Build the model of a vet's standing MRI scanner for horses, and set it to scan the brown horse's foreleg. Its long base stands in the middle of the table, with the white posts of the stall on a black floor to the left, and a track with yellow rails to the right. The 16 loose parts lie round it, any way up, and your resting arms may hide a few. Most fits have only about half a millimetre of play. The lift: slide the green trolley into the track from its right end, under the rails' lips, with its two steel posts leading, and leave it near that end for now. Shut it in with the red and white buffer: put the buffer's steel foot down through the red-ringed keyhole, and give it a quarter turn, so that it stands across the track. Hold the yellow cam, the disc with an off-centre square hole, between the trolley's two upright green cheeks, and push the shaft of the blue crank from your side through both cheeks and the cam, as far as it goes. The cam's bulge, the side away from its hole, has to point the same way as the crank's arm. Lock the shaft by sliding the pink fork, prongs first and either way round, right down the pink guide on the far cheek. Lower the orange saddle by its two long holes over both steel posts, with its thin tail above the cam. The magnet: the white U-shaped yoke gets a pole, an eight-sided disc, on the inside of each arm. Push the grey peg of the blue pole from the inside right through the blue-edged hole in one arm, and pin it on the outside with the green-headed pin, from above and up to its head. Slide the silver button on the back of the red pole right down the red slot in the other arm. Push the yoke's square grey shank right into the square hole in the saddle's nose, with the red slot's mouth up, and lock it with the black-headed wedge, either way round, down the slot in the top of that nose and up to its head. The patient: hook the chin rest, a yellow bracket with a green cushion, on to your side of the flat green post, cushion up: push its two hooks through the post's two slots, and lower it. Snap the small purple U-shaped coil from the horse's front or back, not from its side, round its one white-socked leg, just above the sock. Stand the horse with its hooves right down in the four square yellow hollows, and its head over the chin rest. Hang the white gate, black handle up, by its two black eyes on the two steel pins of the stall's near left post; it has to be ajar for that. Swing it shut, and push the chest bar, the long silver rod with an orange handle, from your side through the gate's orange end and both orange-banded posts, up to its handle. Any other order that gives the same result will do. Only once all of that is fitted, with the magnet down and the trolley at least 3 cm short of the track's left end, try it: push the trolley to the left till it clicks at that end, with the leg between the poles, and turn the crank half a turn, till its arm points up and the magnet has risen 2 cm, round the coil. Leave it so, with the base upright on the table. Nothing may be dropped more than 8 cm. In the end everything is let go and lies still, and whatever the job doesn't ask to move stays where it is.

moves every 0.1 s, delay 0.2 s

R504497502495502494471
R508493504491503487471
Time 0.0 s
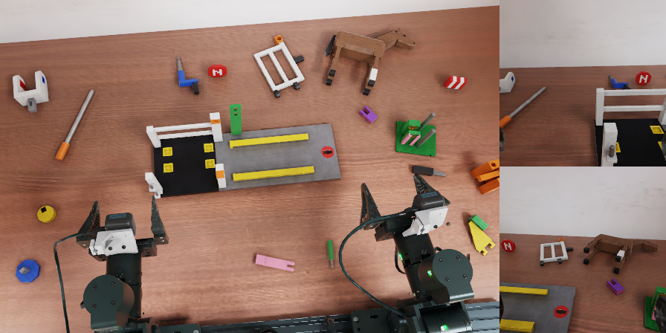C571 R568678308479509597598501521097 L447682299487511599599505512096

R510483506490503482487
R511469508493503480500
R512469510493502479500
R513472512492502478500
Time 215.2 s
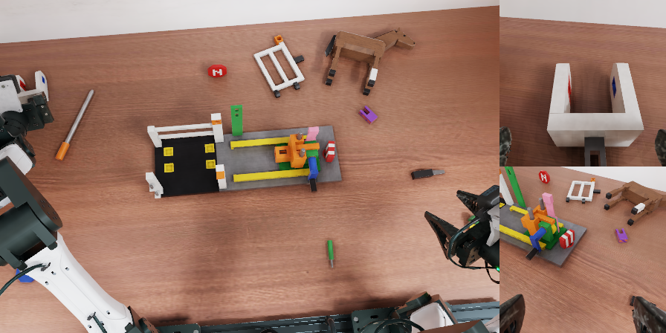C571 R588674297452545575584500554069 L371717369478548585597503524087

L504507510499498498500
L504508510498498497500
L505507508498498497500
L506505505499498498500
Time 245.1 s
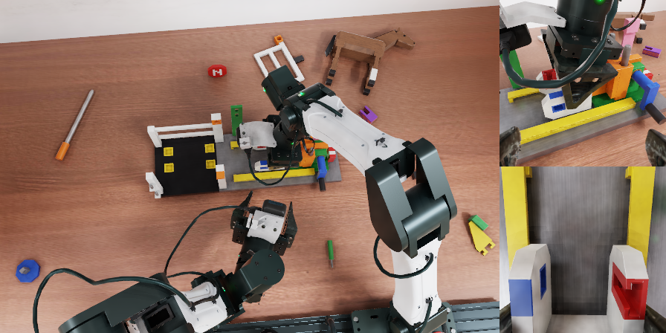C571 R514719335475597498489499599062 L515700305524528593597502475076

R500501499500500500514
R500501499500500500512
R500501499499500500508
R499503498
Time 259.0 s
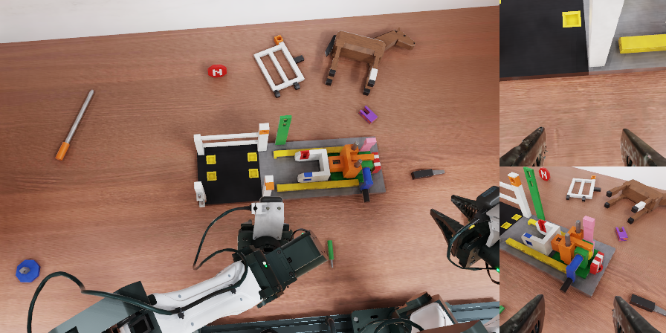C571 R588675296452546575584499554043 L511713296496574567600503502044

L490505516516497508500
L489506515515497509500
L486507512513497510500
L483506507509497511500
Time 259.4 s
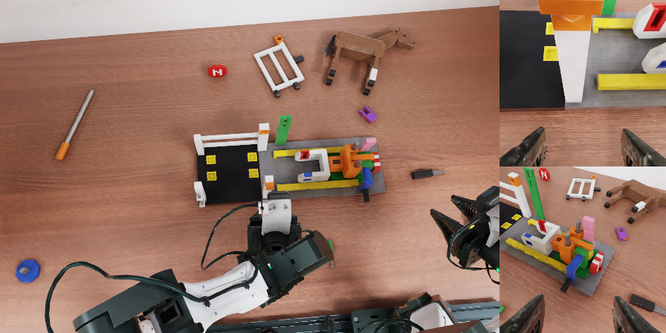C571 R588675296452546575584499554043 L516713303499562578600497504044

L482506505508496511500
L485505506509496509500
L485506507511496508500
L483506506511495509500
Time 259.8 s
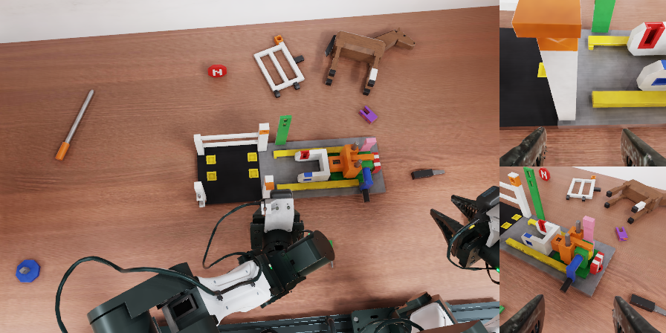C571 R588675296452546575584499554043 L517712306498555584600496505044

L481507506510495510500
L481506504508495510500
L480507501505495510500
L480507500503496510500
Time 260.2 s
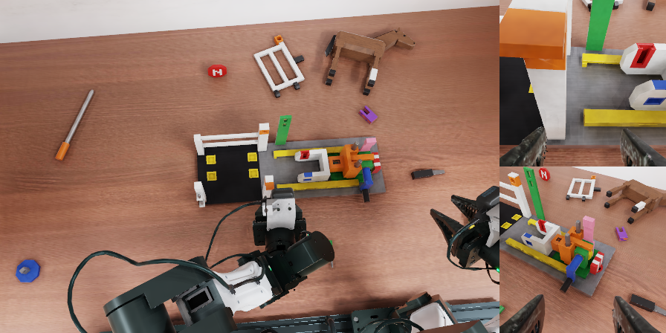C571 R588675296452546575584499554043 L518712309498546589600493506044

L482507499502496509500
L482508499502496509500
L482507499502496509500
L485506499502497507500
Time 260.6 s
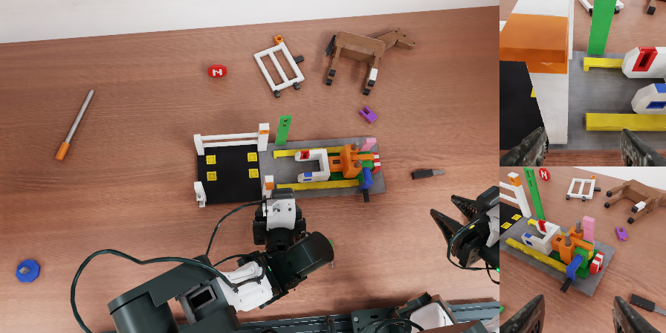C571 R588675296452546575584499554043 L518712309497545589600494506044

L491502500502498504500
L495501501
L498500501
hold
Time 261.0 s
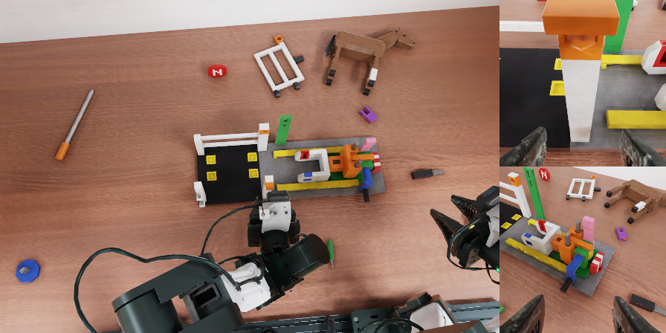C571 R588675296452546575584499554043 L514713309492543590600501509044

hold
hold
L500503504
L500505509
L499506507
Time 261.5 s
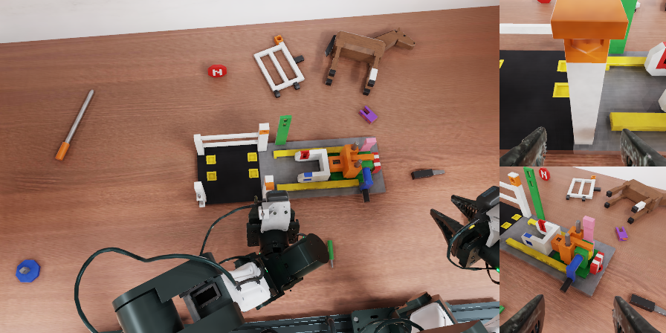C571 R588675296452546575584499554043 L513713309491542590600501509044

L501506507
L504505506
L504505506
L505504506
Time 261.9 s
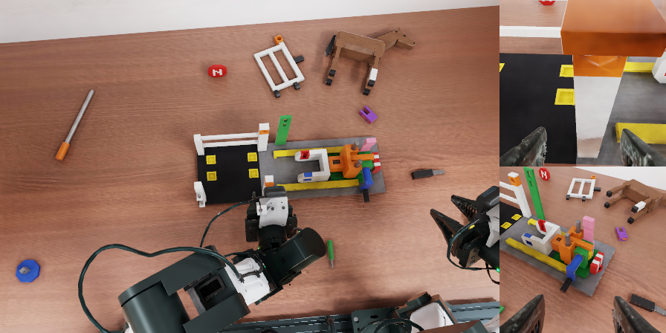C571 R588675296452546575584499554043 L512714312490541591599501511044

L506503507
L506502506
L507502506
L508502507
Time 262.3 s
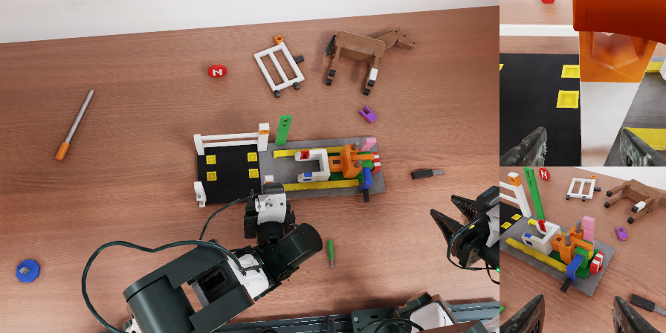C571 R588675296452546575584499554043 L511716314489542590599502511044

L508501506
L508499504
L509498503499502498488
L509498503499502498488
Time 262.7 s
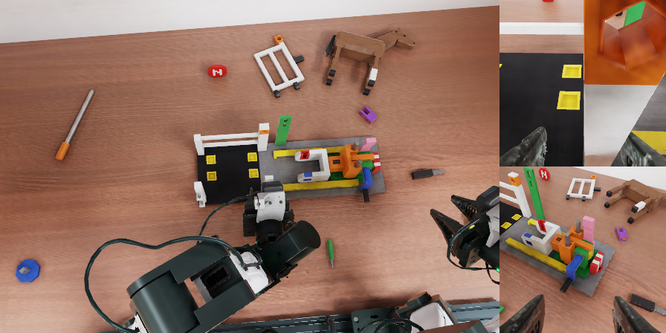C571 R588675296452546575584499554043 L511717315489542590599503511044

L509498503499502498495
L509498503499502498500
L508498503
L506499502
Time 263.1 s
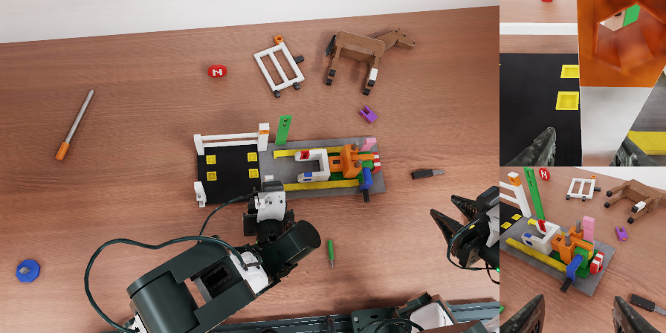C571 R588675296452546575584499554043 L511717315490542590599503510033

L503500501499501499491
L502500500500500500491
hold
hold
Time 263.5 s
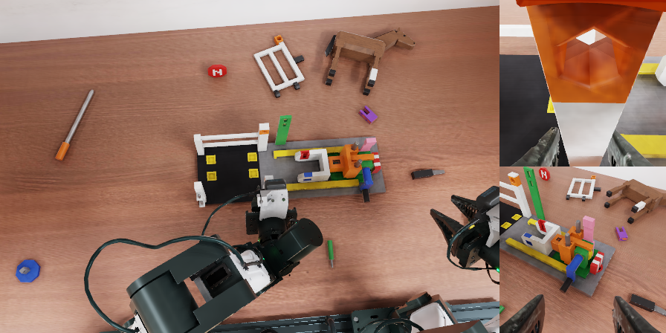C571 R588675296452546575584499554043 L513716316491543590600501509027

hold
hold
L500501500500500500476
L500501500500500500476
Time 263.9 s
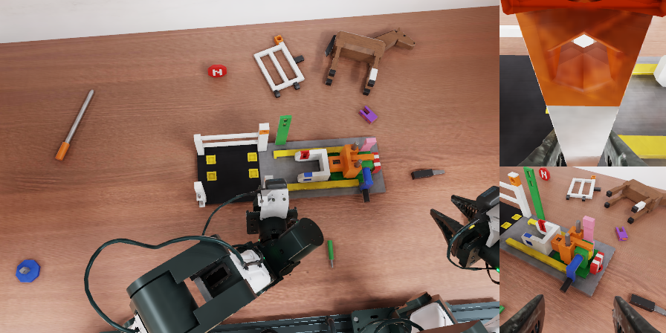C571 R588675296452546575584499554043 L513716316491543590600501509025

L500501500500500500486
L500501500500500500486
L500501500500500500486
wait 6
L488501502500498501490
L475501505501495503490
L470501505501493504490
L466501504501491506490
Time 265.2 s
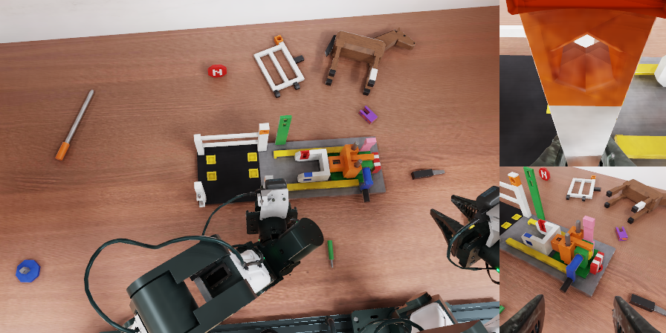C571 R588675296452546575584499554043 L513716316491542590600501509016

L460501504502490506490
L454501506502490505490
L447501506501490506490
L444501505501489506490
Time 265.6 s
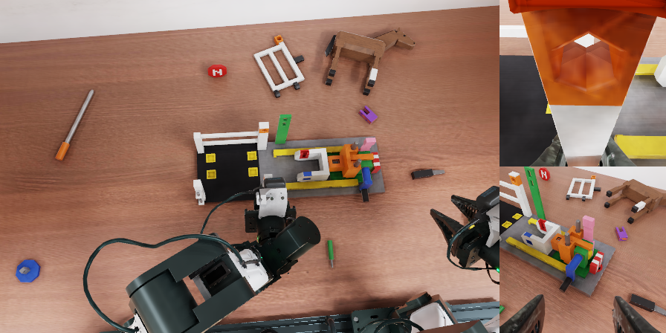C571 R588675296452546575584499554043 L512716317492542590600501508016

L442501504501487505490
L440501504501486505490
L439501504501485505490
L438501503502485505490
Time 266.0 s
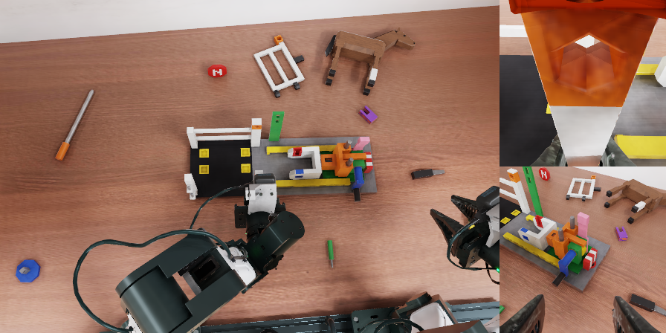C571 R588675296452546575584499554043 L507716319495543590600501505016

L437501503501484505490
L436501502501483505490
L436501502501483505490
L436501501501482505490
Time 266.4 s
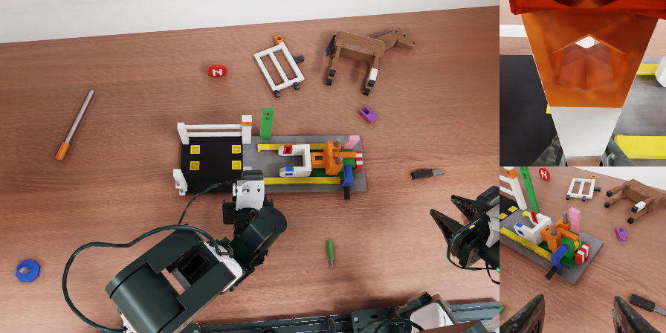C571 R588675296452546575584499554043 L502716321496543590600501503016

L439501500501482505490
L442501498501482505490
L447501497501482504490
L451501496501481504490
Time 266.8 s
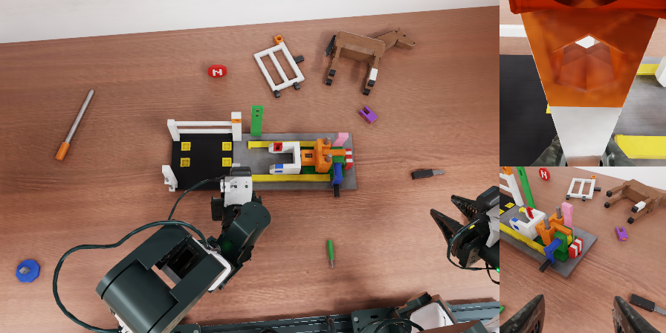C571 R588675296452546575584499554043 L496716322497543590600501503016

L458501495501483503490
L462500496501485502490
L465501496501486502490
L468501496501488502490
L470501496500489501490
L473501495500490501490
L475501496500491500490
L475501496500491500490
L475501496500491500490
L475501496500491500490
L475501496500491500490
L476501496500491500490
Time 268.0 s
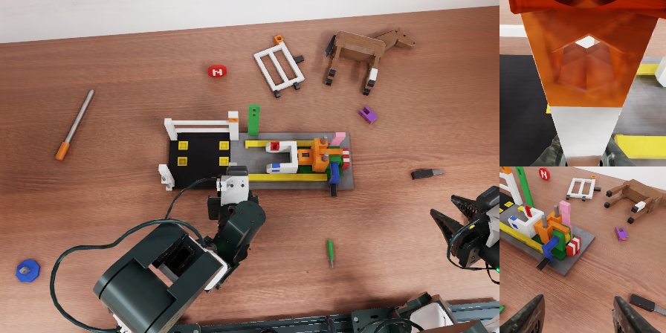C571 R588675296452546575584499554043 L495716323497543590600501503016

L477501496500491500490
L477501496500491500490
L477501496500491500490
L479500497500491500490
L480501497500491500490
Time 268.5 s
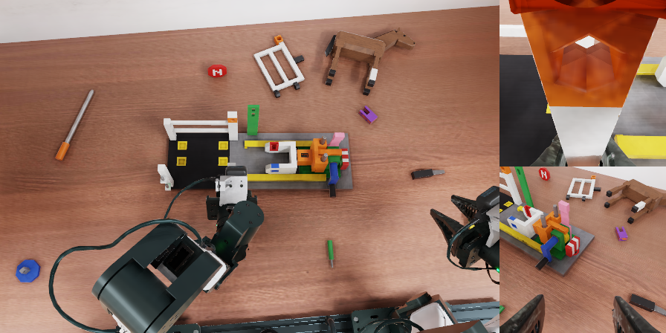C571 R588675296452546575584499554043 L494716322497543590600501502016

L480500497501491500490
L482499498501491499490
L483500498501491500490
L484499499501492499490
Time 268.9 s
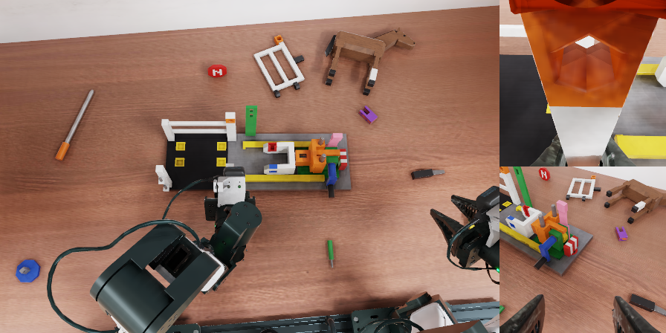C571 R588675296452546575584499554043 L493716322497543590600501503016

L485500499501492500490
L486499500501492499490
L487499501501492499490
L488500501501493500490
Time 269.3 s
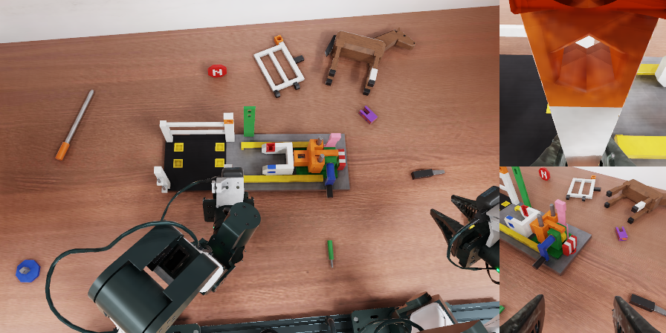C571 R588675296452546575584499554043 L493716321496543590600501503016

L489499501501494500490
L490500501501494500490
L491500501501495500490
L493499501501496500490
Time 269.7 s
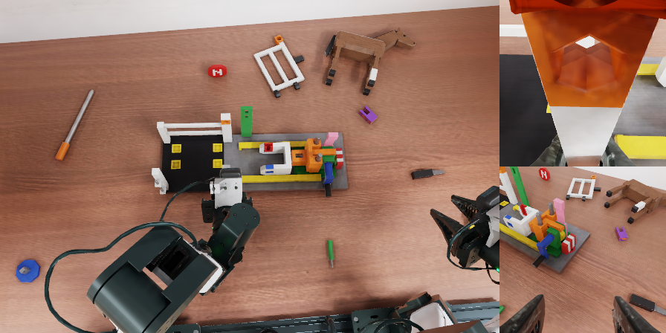C571 R588675296452546575584499554043 L491716321495543590600501505016

L495499501501497500490
L497499501
L498500502
L498499502
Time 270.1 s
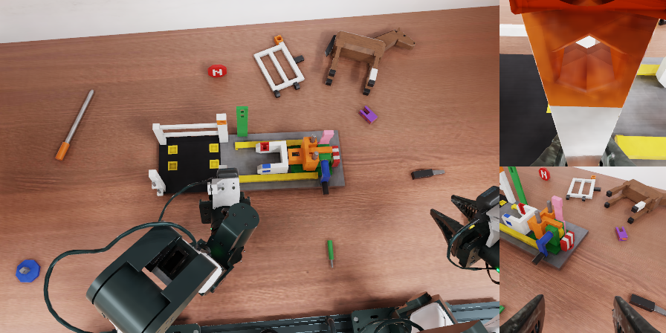C571 R588675296452546575584499554043 L490716321492543590600501508016

L498500501
L498500501
L498500501
L498500501
L498500501
L498500501
L498500501
L488501501500494501490
L479503500500490503490
L472503499500487505490
L467503498500485507490
L470503498500486506490
L475503498500489506490
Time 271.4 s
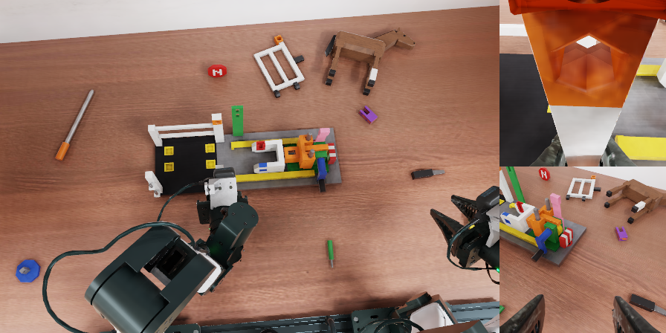C571 R588675296452546575584499554043 L487716321488543590599501513016

L483503498500493506490
L489503498500496506490
L500503499499501505490
L507503500499504504490
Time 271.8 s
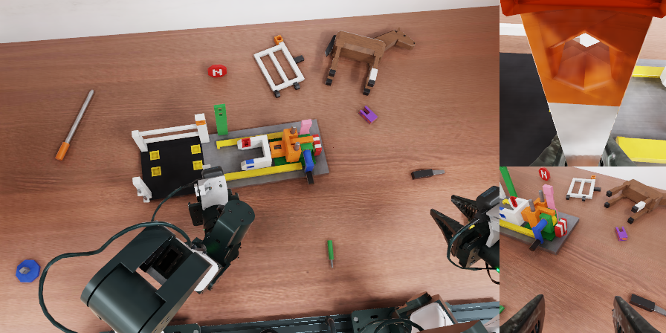C571 R588675296452546575584499554043 L481716321478542588597501524016

L511503501499506503490
L510503501499506503490
L513503501498507502490
L516503501498508502490
L519502501499510501490
L522502502499511500490
L524502502499512500490
L524502502499512500490
L524502502498512500490
L524502502499512500490
L524502502499512500490
L524502502499512500490
L524502502498512500490
L524502502498512500490
L524502502499512500490
L524502502499512500490
L523502502498511500490
L523502502498511500490
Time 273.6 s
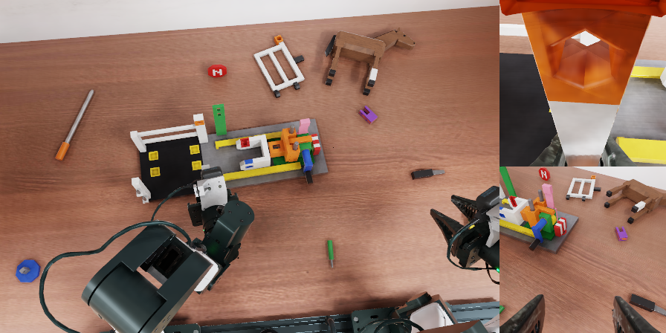C571 R588675296452546575584499554043 L481716321478541588597501524016

L523502502498511500490
L523502502498511500490
L522502502498511499490
L522502502498511499490
L522502502497511499490
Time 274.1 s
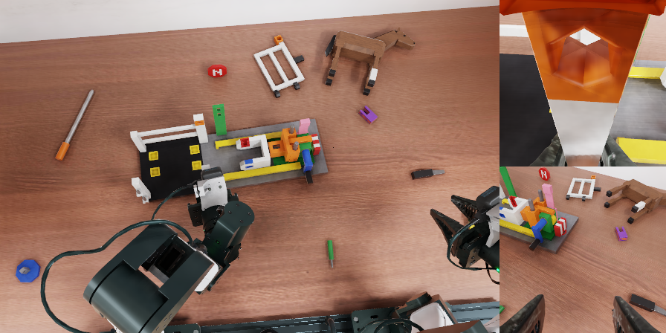C571 R588675296452546575584499554043 L481716321477541588597502524016

L522502502497511499490
L522502502498511499490
L521502502498511499490
L519502503498510499490
L519502502497509499490
L519502502497509499490
L519501503498509499490
L519501503498509499490
L519502502498509499490
L519502503497510499490
L519502502497510499490
L519502503498510499490
L519501503498509499490
L520502502497510499490
L521502502498510499490
L524501502498511499490
L526502502497512499490
L528502502497512499490
L530502502498513499490
L532501502498514499490
L534502502497514499490
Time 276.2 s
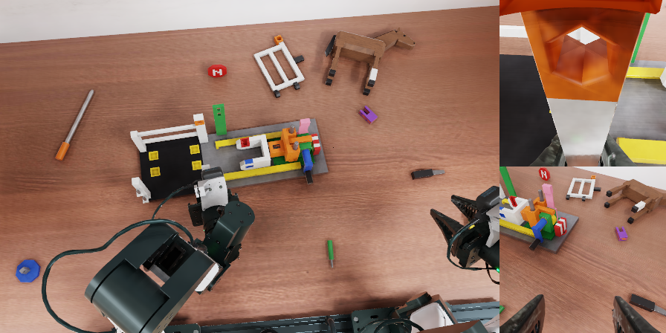C571 R588675296452546575584499554043 L481716321477541588597502524016

L536502502497515498490
L537502502497516498490
L538502501497516498490
L539502501497517498490
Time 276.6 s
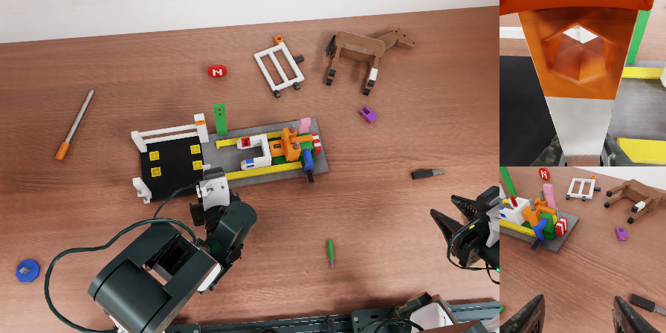C571 R588675296452546575584499554043 L482716321476540589597503525016

L539502501497517498490
L539502501496517498490
L538502501496517498490
L538502501497518498490
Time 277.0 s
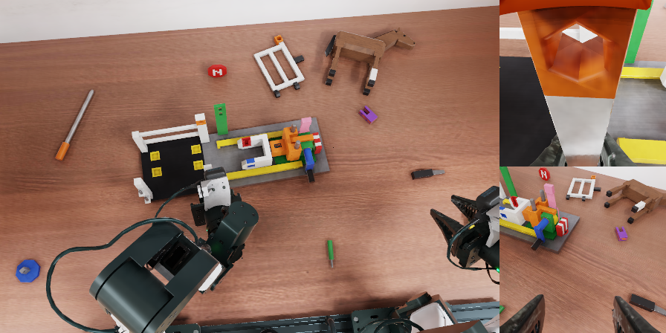C571 R588675296452546575584499554043 L482716321476540589597503525016

L537502501497518498490
L537502501496518498490
L537502500496518498490
L537502501496517498490
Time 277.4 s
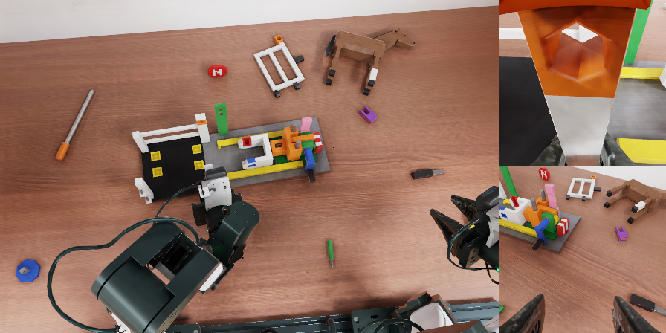C571 R588675296452546575584499554043 L482716321476539589597503525016

L537502501496517498490
L537502501496518498490
L537502501496518497490
L537502501496518498490
L537502500496518498490
L537502500496517498490
L537502501496518498490
L500500500500500500490
hold
L502501500
L503501500
L510500500500504498490
L516499501500506497490
L519498502500508496490
L522497503501509495490
L526496502501511494490
L529496502501512494490
L530496502500513494490
L531495502500513494490
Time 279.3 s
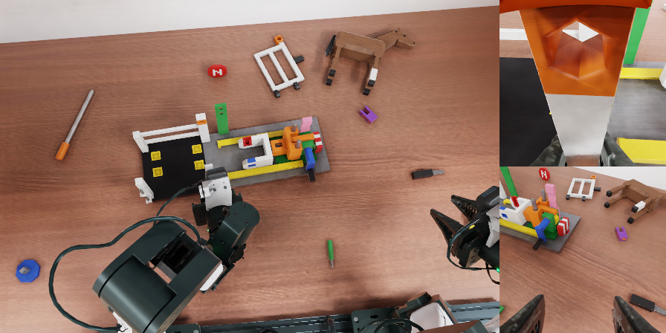C571 R588675296452546575584499554043 L483716321476539589597503525016

L533495501500514494490
L535495501500515494490
L537495501500516494490
L539495501500517494490
L540495500500518494490
L542495500500518494490
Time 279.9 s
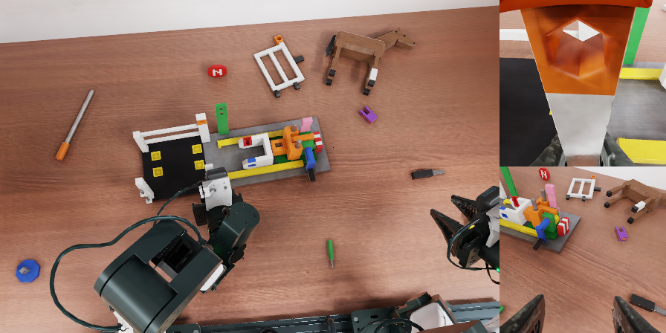C571 R588675296452546575584499554043 L483716321476538589597503525016

L542495500500519494490
L542495500500519494490
L542495500499519494490
L541495500499518494490
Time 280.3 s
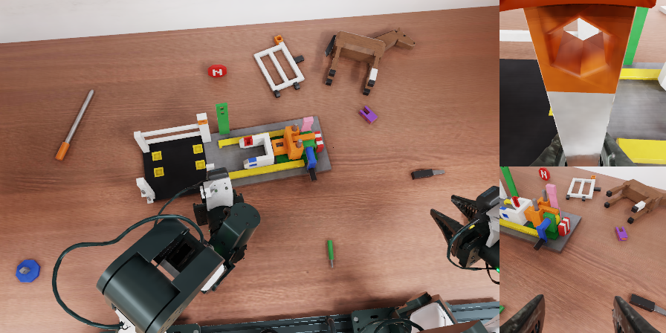C571 R588675296452546575584499554043 L483716321477538590597502524016

L541495500499518494490
L541495500499518494490
L541495500499518494490
L539495500499518495490
L536495501499517495490
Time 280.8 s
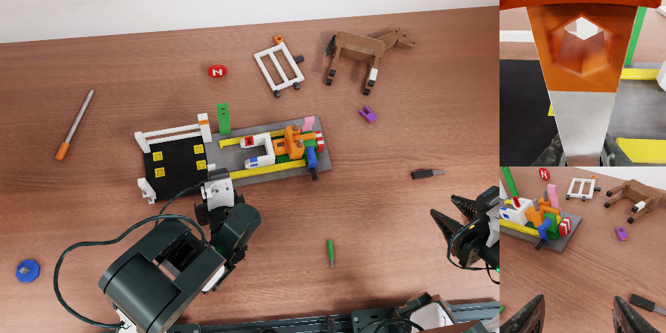C571 R588675296452546575584499554043 L484716321478537590597502523016

L533495502499516496490
L532495502499516496490
L532495502499515496490
L530496502499515496490
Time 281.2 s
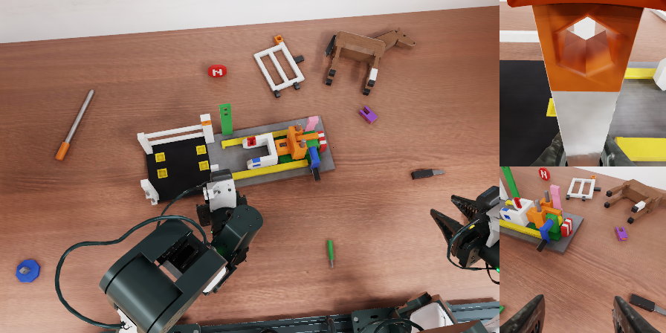C571 R588675296452546575584499554043 L486716321480538590598501522016

L527496502499514496490
L522496503499511496490
L517496503499509496490
L513496503500506496490
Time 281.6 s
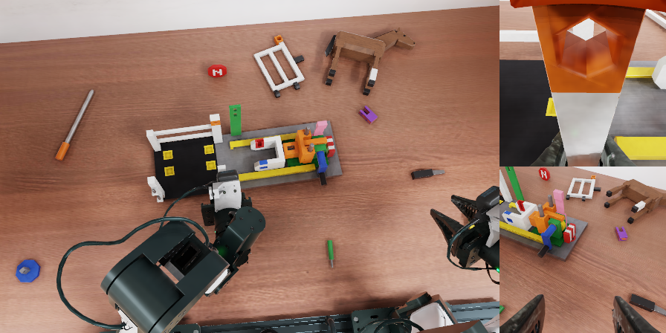C571 R588675296452546575584499554043 L490716321486538591599501515016

L509496502500504496490
L506496502500503496490
L504496502500501496490
L502497501500500496490
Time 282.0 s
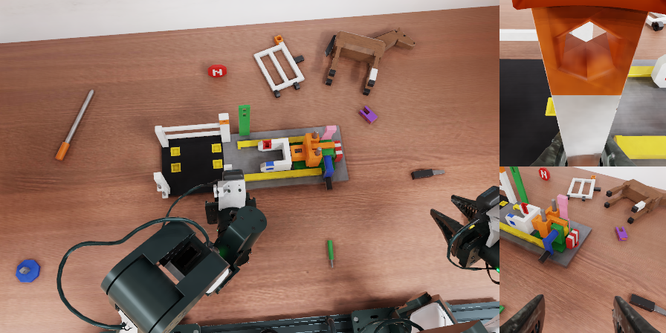C571 R588675296452546575584499554043 L493716321491539592600501509016

L501497502501500497490
L500497502501499497490
L499497501501499497490
L499497501501498497490
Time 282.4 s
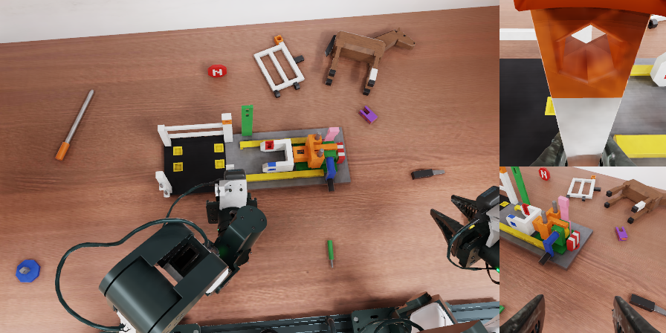C571 R588675296452546575584499554043 L494716321493540591600501507016

L499497501501498497490
L499497501501498497490
L499497501501498497490
L499497501501498497490
L499497501501498497490
L499498501501498497490
L500498501501499499490
L501499500501500500490
L499498500
L497498501501498500490
L495498501
L493497501
L491497501
L490498501501497500490
L488498500502497501490
L486498500502496501490
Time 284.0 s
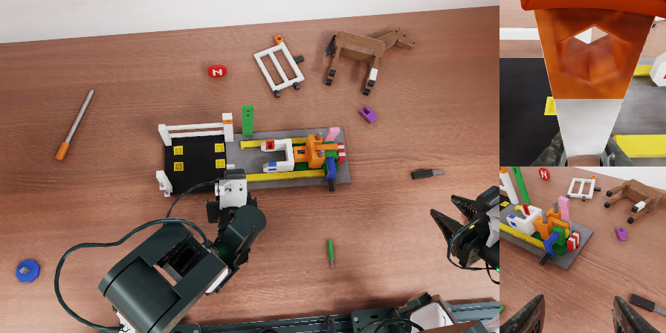C571 R588675296452546575584499554043 L494716321494541591600500506016

L484498500501496501490
L482498500501496501490
L481498499502495501490
L479498499502494502490
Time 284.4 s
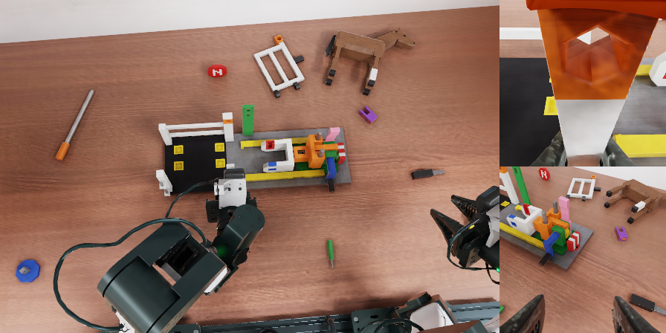C571 R588675296452546575584499554043 L494716322495541591600500505016

L478498499502493502490
L478498499502493502490
L478498499502493502490
L478498499502492502490
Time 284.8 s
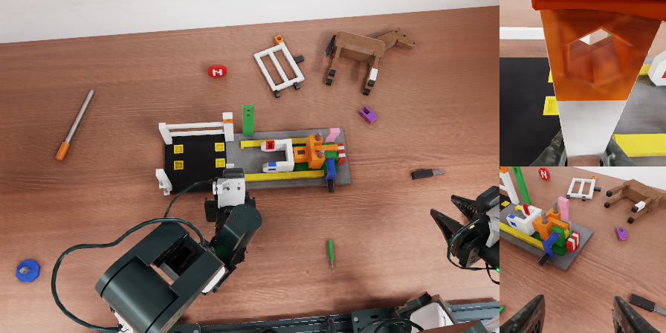C571 R588675296452546575584499554043 L494716322497541591600499504016

L478498499502492502490
L478498499502492502490
L478498499502492502490
L479498499502492502490
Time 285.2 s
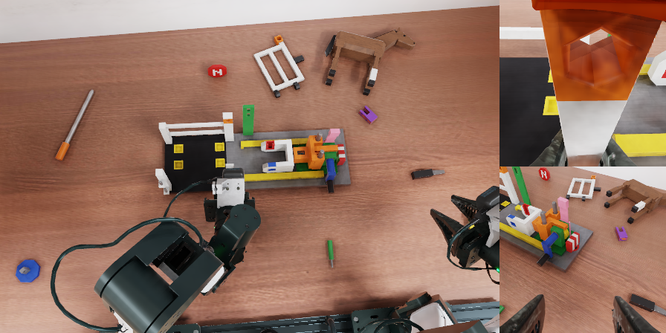C571 R588675296452546575584499554043 L493716322498541591600499503016

L481498499502491502490
L484499500502492501490
L485499500502492501490
L485499501502492501490
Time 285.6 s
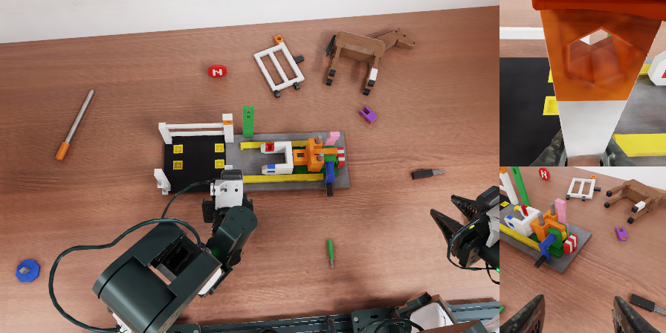C571 R588675296452546575584499554043 L493716321499541591600499501016

L486499501501492501490
L487499501501492501490
L487498502502492501490
L487498501501492501490
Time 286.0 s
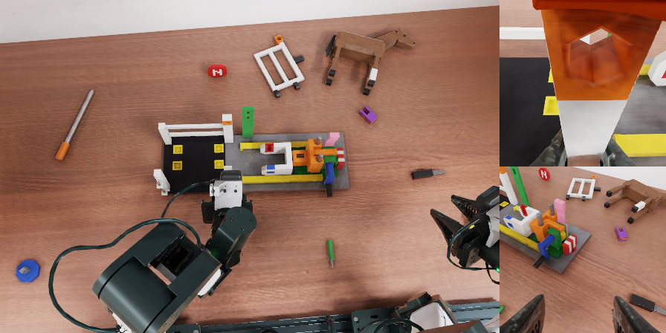C571 R588675296452546575584499554043 L493716321499541591600499501016

L487498501501492501490
L488498502502493501490
L490498502502494501490
L492499502501495501490
L495499502501497501490
